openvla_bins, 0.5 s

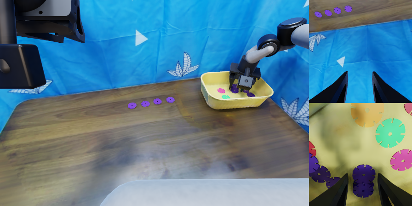R 339 -63 633, 0 70 72, -92 -29 28, 41. L -140 -111 252, -1 13 99, -100 0 -1, 33. Base. Camera 429, 0 -70 -72

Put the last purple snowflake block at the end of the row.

127 130 131 128 127 128 119 128 128 128 128 128 128 98 128 128 128
